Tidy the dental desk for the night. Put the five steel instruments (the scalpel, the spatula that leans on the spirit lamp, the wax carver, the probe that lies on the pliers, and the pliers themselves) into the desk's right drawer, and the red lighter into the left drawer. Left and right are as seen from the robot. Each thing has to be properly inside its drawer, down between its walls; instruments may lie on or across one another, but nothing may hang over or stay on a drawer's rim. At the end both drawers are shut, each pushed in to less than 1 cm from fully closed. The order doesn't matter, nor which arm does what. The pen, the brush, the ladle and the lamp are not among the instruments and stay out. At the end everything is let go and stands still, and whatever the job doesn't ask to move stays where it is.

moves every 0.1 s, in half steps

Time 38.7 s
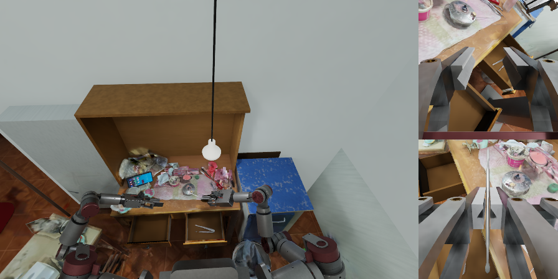C547 R494766381424559526532501595005e578760321 L435763376575562522558453433035e343745311

R502476452505486513496
R501498487e518508499
Re514504504
hold
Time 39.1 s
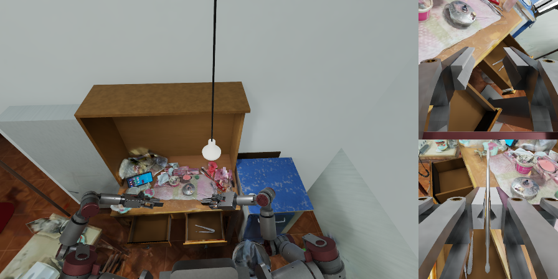C547 R495764377421557523529501596005e581763319 L435763376575562522558453433035e343745311

hold
hold
R496534494496502494496e501506489
R487618476488504479496e498516466
R487704448483502461496e497524444
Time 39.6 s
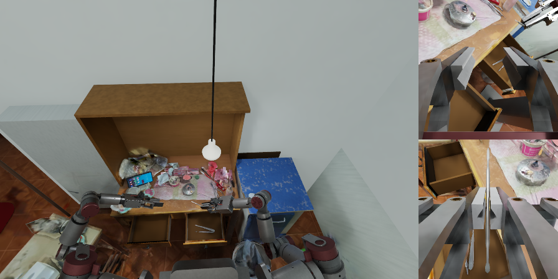C547 R493781375429567522531502595005e581765315 L435763376575562522558453433035e343745311

R498740418483498450496e496526432
R513716409488496453496e497522435
R516638432494496469496e499514453
R507554470499498488496e500506480
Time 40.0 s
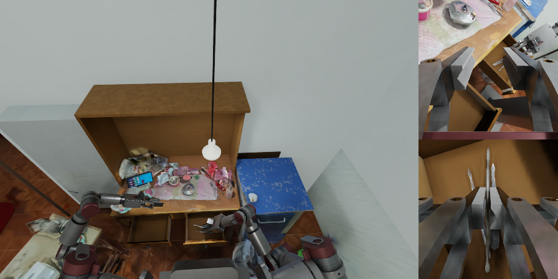C547 R495818360449585515529501596005e580769304 L435763376575562522558453433035e343745311

R501510494
hold
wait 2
R500506500
R500512500
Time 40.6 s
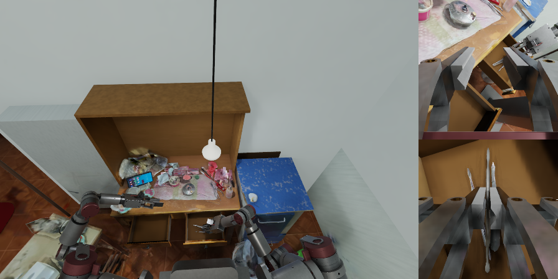C547 R495819360449585516530500596005e580769303 L435763376575562522558453433035e343745311

R500508500498500499517
R500502500498500499517e506500511
R498500499500500500513e509502509
hold
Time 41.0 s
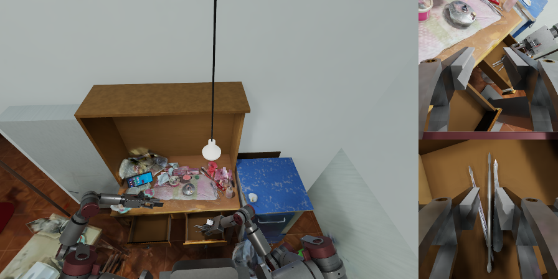C547 R495820359450585515529501596020e581769305 L435763376575562522558453433035e343745311

hold
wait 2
R500462500
R500422500
R498408504
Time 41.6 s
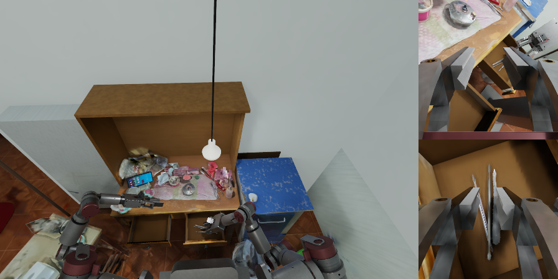C547 R495810359450585514529501596020e579767308 L435763376575562522558453433035e343745311

R498408504e485476552
R501414518502508501500e488474556
R507420538503516499500
R504454524502510501500
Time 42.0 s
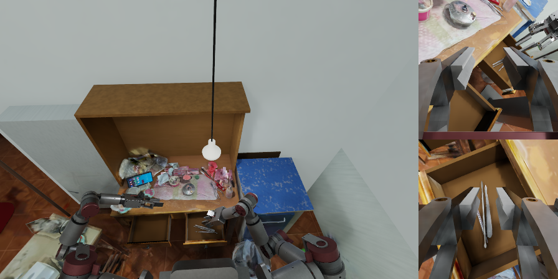C547 R496794363451585518537501593020e575762317 L435763376575562522558453433035e343745311

R497484507
hold
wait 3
R501500516500506500500e498496505
R507500562498522499500e490486517
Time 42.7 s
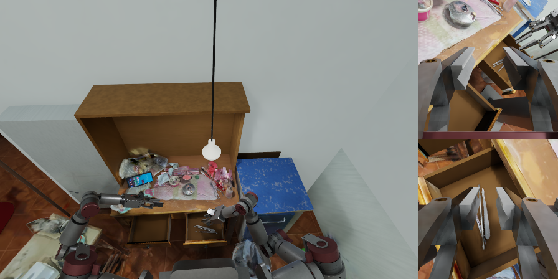C547 R496793367452585520541501591020e574760319 L435763376575562522558453433035e343745311

R513500616498542499500e481472531
R523498651498556499500e475462541
R534494667499560497500e469450548
R540490663503560497500e469444548
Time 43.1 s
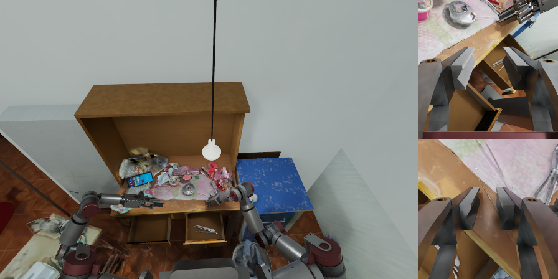C547 R503794399466586537575502566020e569753327 L435763376575562522558453433035e343745311

R543486647505554498500e472446542
R540484619505544498500e476448538
R529484586505532498500e481458527
R517488550505516498500e488474517
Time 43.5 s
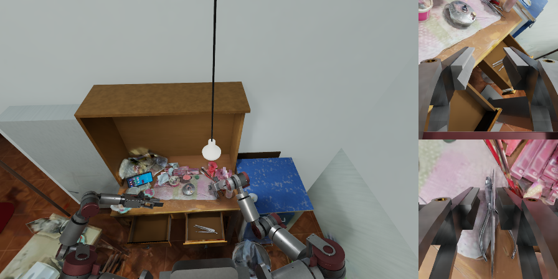C547 R510792421480585548591499540020e565743333 L435763376575562522558453433035e343745311

R505492518503506499500e495490506
R500496504
hold
hold
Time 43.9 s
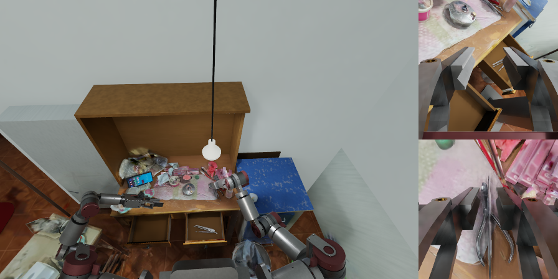C547 R511791423481585549592499539020e564742334 L435763376575562522558453433035e343745311

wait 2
R503504503501506498500
R503510508502512496500
R500518504501506498500
R499524502
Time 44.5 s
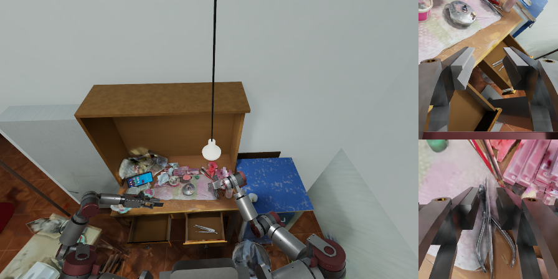C547 R511793424484585551594498534020e563742334 L435763376575562522558453433035e343745311

R500528500
R501516498500500500480
R501504498500500500480
R500502500498500499492e507498508
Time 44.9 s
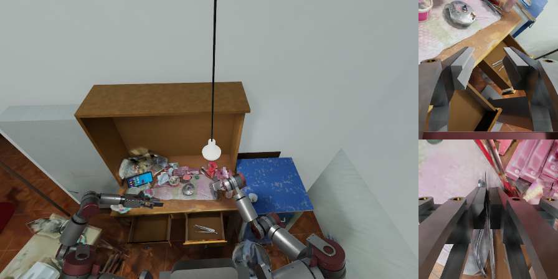C547 R511796424484585550594498534004e564743333 L435763376575562522558453433035e343745311

Re507498510
hold
hold
R496458489
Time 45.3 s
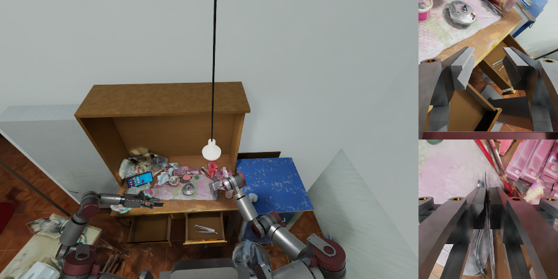C547 R511795423484585550594497534004e564743334 L435763376575562522558453433035e343745311

R490416478
R474414451506484505497
R465430427509468509497
R465450414506466511497
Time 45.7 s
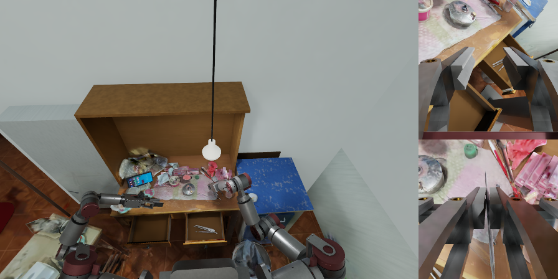C547 R506778412473582551588499548004e564745331 L435763376575562522558453433035e343745311

R464448415508466512497e527534490
R464446415508466510497e527524499
R469446420509466509497
R465446418508464510497
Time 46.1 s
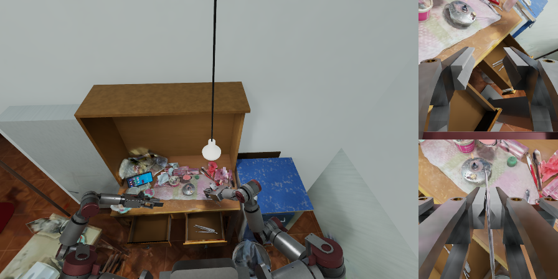C547 R497765394453575546572502570004e567750329 L435763376575562522558453433035e343745311

R464446415507464510497
R480470451504480506497e509500509
R495494487e512500512
hold
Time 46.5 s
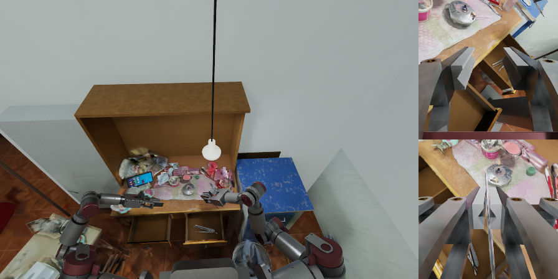C547 R494760385445573542563503578004e569750329 L435763376575562522558453433035e343745311

hold
hold
hold
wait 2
R488522492500496496497e502502501
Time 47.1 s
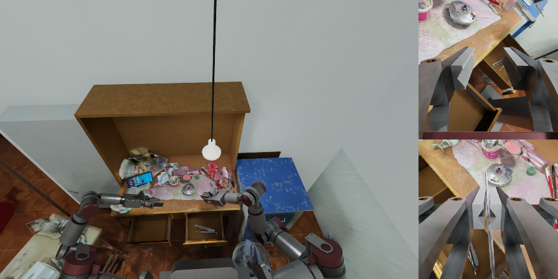C547 R494761385445573541562502578004e569751329 L435763376575562522558453433035e343745311

R460580471498482486497e511514494
R443652446493466477497e525526489
R453708424487462470497e534534487
R482728415485468471497e540536485
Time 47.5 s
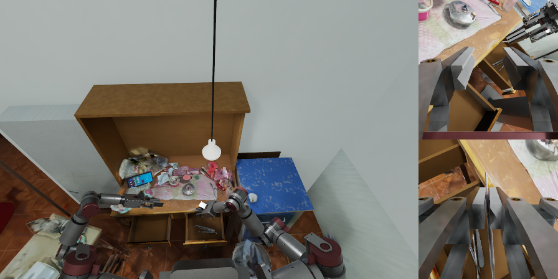C547 R484795372451584524542498591004e574756327 L435763376575562522558453433035e343745311

R508704425485476475497e537532486
R520636452488488483497e524520491
R511554481496496494497e511508496
R503510497
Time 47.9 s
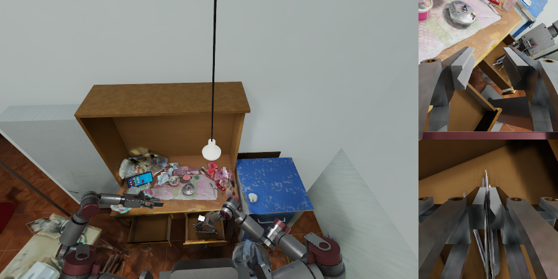C547 R486818364458589515534500594004e578760326 L435763376575562522558453433035e343745311

hold
hold
hold
R498506499497502501497
R498512499
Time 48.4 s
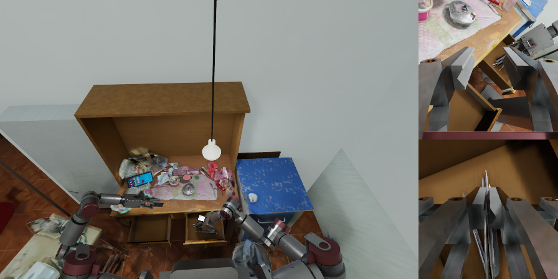C547 R486819364458589515535501594004e579760326 L435763376575562522558453433035e343745311

R500508500500500500517
R500502500500500500517
R500502500500500500513
hold
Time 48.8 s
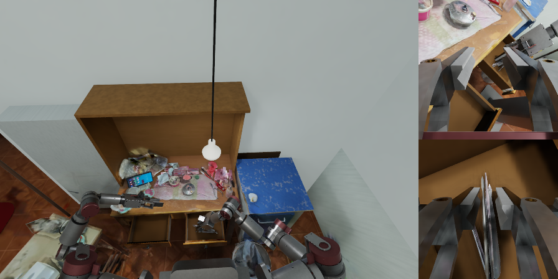C547 R486820364458589515535501594020e579760326 L435763376575562522558453433035e343745311

hold
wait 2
R502456501
R500412500
R497396507
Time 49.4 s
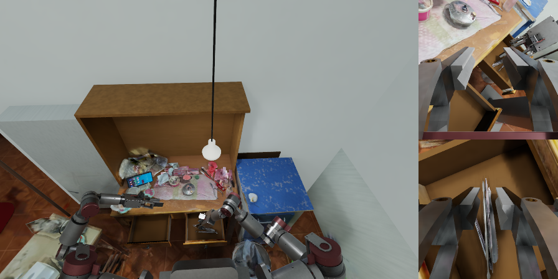C547 R487809364458590515535501594020e577757329 L435763376575562522558453433035e343745311

R500396509502502501500
R509406533504518500500
R519416555506530501500
R512452536504518500500
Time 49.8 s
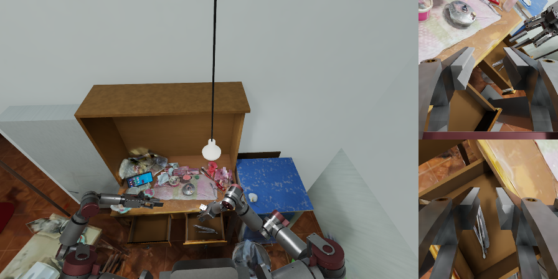C547 R489791371460589522547499588020e573750334 L435763376575562522558453433035e343745311

R501486512
hold
hold
hold
R501498516501504503500e501502498
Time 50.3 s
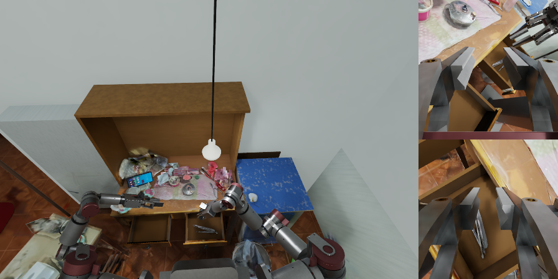C547 R489790372461589523549499587020e572749335 L435763376575562522558453433035e343745311

R503494556503518503500e496496500
R513492602505536504500e488488501
R527490633506546505500e484486501
R545496646507550503500e482482501
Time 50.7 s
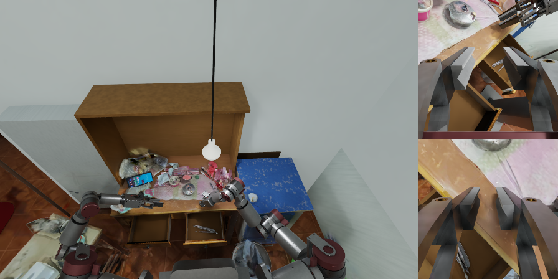C547 R494789395467587537571498570020e570747335 L435763376575562522558453433035e343745311

R560504642508550502500e481482502
R570512622508546497500e482482501
R566516596507538494500e482482501
R553512568504526495500e487486500
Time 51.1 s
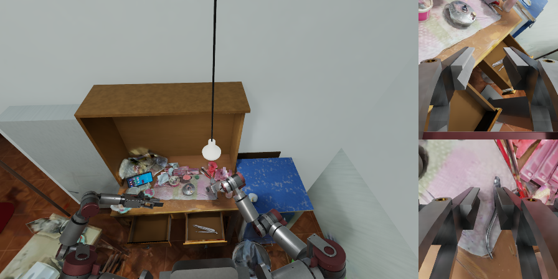C547 R508792420483585550589493544020e566743335 L435763376575562522558453433035e343745311

R532508536503514497500e493492501
R510502511e497498501
hold
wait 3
R496504498498494499500
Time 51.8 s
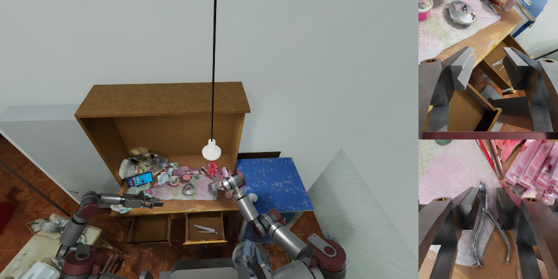C547 R510792422485585551591491541020e566742335 L435763376575562522558453433035e343745311

R495508498498488499500
R496516498500494500500
R501526498
R501530498
